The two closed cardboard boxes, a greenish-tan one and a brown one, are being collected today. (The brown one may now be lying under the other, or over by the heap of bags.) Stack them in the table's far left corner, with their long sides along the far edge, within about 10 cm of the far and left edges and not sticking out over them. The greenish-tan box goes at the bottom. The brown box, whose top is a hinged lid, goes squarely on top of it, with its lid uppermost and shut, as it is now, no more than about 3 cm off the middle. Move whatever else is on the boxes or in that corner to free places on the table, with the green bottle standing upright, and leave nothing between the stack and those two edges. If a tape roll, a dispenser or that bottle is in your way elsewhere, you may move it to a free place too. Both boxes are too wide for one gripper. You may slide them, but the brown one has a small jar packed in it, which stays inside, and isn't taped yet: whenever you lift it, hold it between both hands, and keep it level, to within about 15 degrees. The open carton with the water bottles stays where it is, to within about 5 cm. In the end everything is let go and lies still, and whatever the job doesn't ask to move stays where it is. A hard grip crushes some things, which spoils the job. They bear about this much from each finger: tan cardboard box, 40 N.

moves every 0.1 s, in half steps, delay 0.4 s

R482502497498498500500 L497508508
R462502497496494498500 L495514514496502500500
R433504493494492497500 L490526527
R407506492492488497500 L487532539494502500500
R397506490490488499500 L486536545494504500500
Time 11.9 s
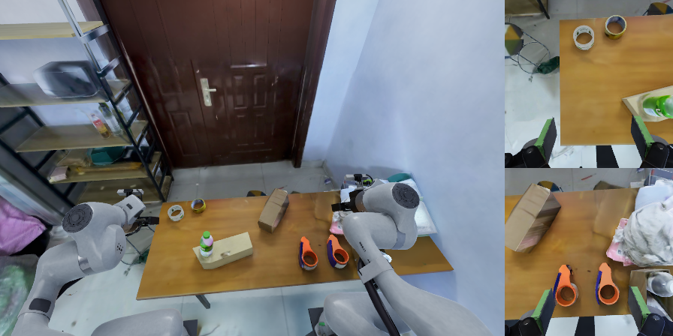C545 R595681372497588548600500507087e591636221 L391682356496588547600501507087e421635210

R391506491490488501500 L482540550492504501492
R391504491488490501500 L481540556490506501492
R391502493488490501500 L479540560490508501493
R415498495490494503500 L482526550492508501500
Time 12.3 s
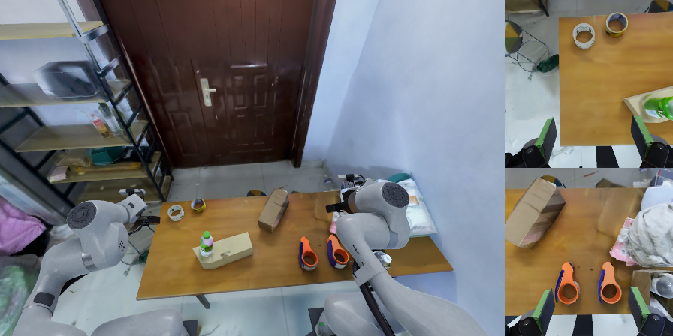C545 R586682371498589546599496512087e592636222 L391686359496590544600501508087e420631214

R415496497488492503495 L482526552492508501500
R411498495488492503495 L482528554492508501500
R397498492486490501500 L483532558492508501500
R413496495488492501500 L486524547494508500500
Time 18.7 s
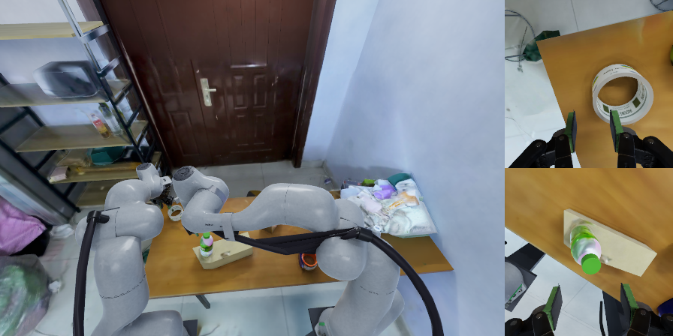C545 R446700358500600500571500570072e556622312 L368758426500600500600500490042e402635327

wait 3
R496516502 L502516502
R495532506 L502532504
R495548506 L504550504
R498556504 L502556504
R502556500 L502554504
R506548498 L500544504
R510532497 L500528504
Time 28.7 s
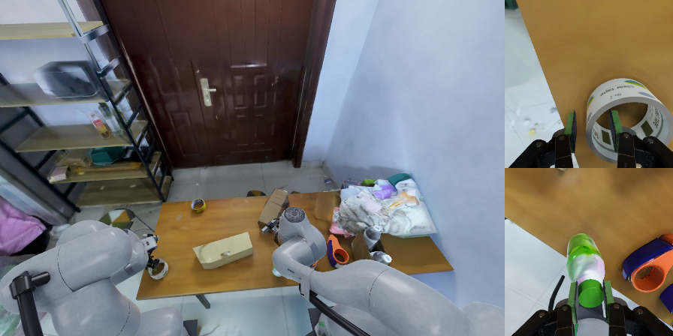C545 R534732341500600500572500570032e593616250 L368773343500600500599500489042e402613291

hold
hold
R502508500
R502516500
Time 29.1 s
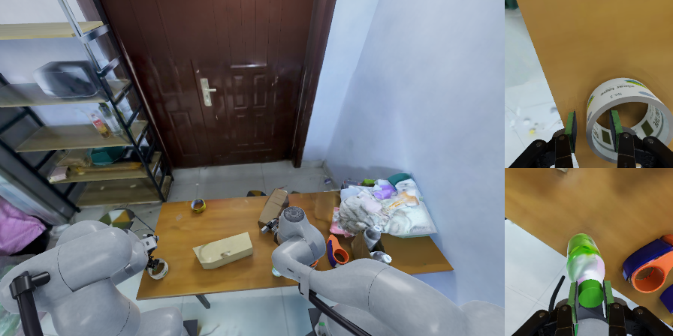C545 R534732341500600500572500570032e593616251 L368773343500600500599500490042e402613291

R502522500
R504520500
R504522498
R506524498
R506526498
R506526498
R506520496
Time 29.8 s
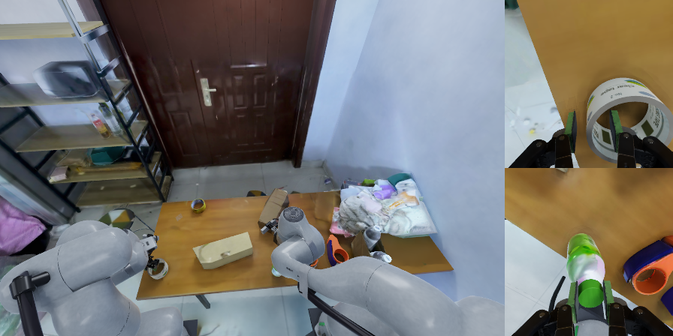C545 R533734342500600500572500570032e592615252 L368773343500600500599500490042e402613291

R506514496
R504510496502500500538
R504506496502500500538
R504506496502500500538
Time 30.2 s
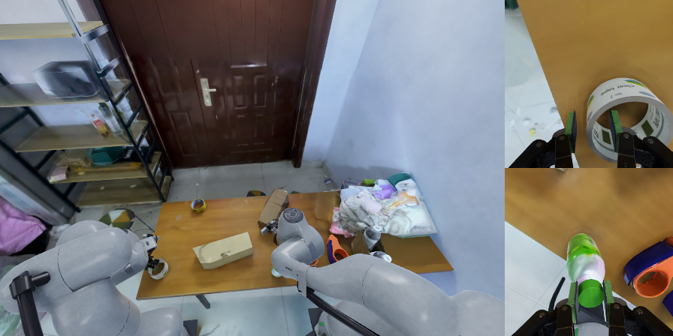C545 R533736342500600499572501570032e591614254 L368773343500600500599500490042e402613291

R506506496502498500529
R508506495502498498517
R508504495502498498505
R506502498
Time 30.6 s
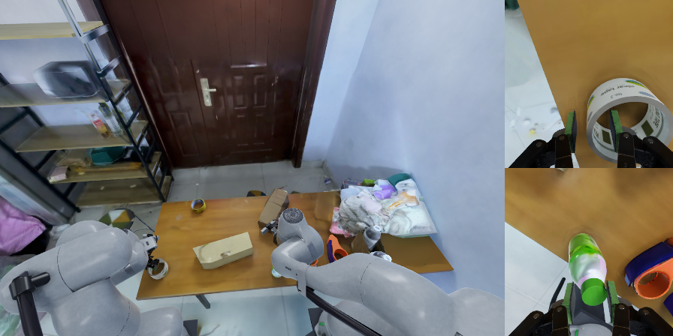C545 R533736342499600499572501569053e591614255 L368773344500600500599500490042e402613291

R504498500
R504496502
R502496502
R502496502
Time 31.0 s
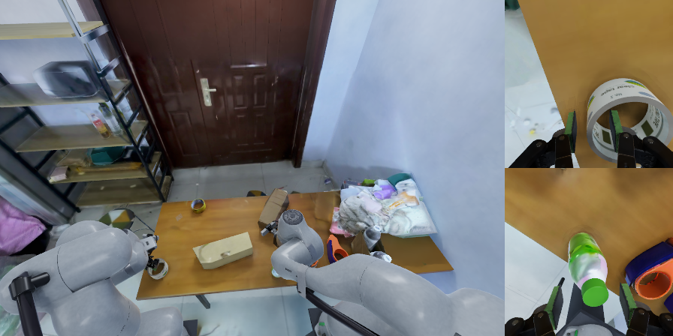C545 R534738341500600500571500570070e591614255 L368773344500600500599500490042e402613291

R502496502
R502496502
R502496502
R504498500
hold
R504500498
hold
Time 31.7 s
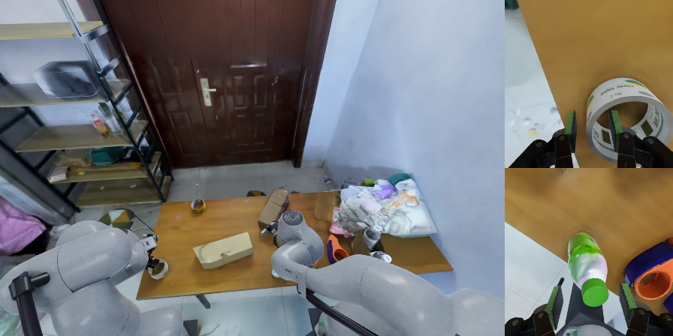C545 R533737341500600500571500570070e591614254 L368773343500600500599500490042e402613291

hold
hold
hold
R500488500 L500482500
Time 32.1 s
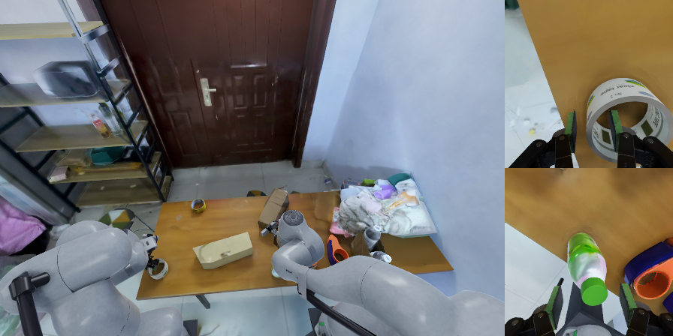C545 R534737341500600501571500570070e591614254 L368773343500600500599500490042e402613291

R500478500 L500462500
R500454502 L505430512
R498432506 L510404523
R500428520500500502500 L518412551
R501434536502498504500 L524432574502504500500
R506446546502496504500 L529458590
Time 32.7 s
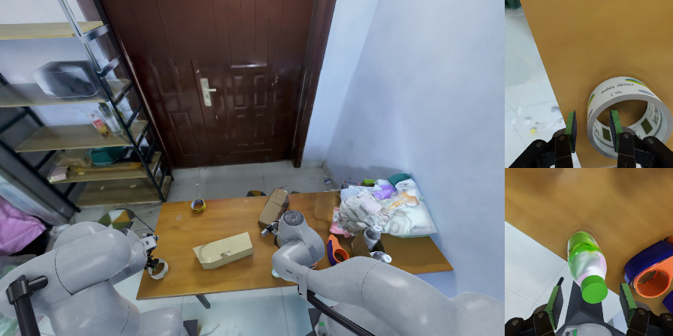C545 R534735340501600500571500570070e592615251 L368769344500600499599500490042e403612285

R507466540 L522484570
R510482549502494502500 L522498576496504500500
R511494563502492502500 L521506585496504498500
R510500577504492504500 L524510598494504498500
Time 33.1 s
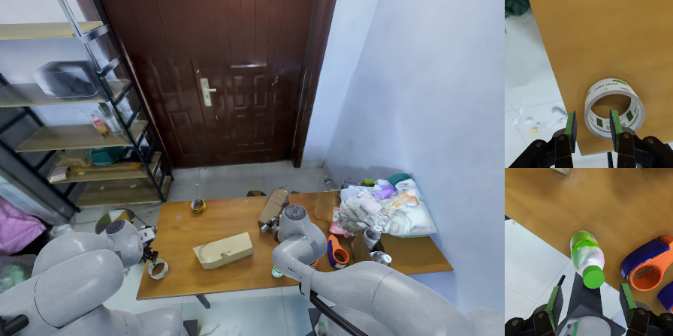C545 R534727343498600501571500571070e594617248 L371758351500600502599500489042e405610277

R508504568502494502500 L521514583494502498500
R504512574502494502500 L525516588494502497500
R503516580502492502500 L528518594494502497500
R501520590502490502500 L533514604496502496500
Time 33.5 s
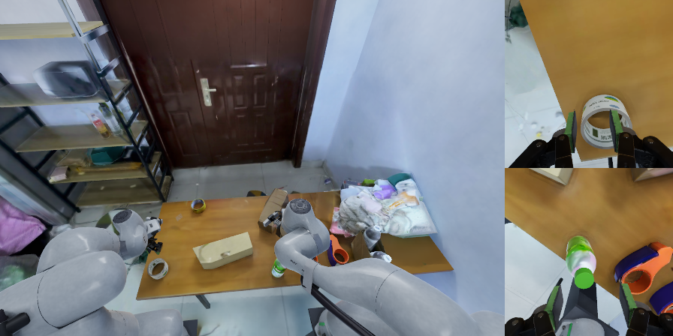C545 R535724348495600504569501573070e593617248 L374754360499600503599502486042e406610279

R502518576500492500500 L527516586496502496500
R502522578500492500500 L529518590496502496500
R503524582500492502500 L532518592494502495500
R503528590502492502500 L535516604494502495500
